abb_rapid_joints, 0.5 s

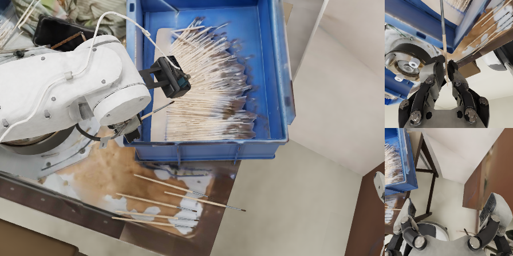R joints -68 -40 80 -134 -50 31 76, 455 -249 290, 79 11 -60, 14 -99 1, 120. L joints -2 -40 -1 -103 10 11 -86, 422 232 198, 10 7 -99, -66 -74 -12, 3. Camera 179 22 1008, 32 11 -94, 33 -95 0
T_ROB_R: MoveAbsJ [-67.6,-40.4,80.1,-134.3,-49.8,30.9,75.9], vmax, fine, tool0;
T_ROB_R: g_MoveTo 120.2;
T_ROB_L: MoveAbsJ [-2.3,-40.2,-1.0,-102.7,9.8,10.8,-85.5], vmax, fine, tool0;
T_ROB_L: g_MoveTo 3.1;

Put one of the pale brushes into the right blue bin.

T_ROB_L: MoveAbsJ [-7.3,-53.2,6.0,-90.3,8.4,5.6,-81.3], vmax, fine, tool0;
T_ROB_L: g_MoveTo 0.0;
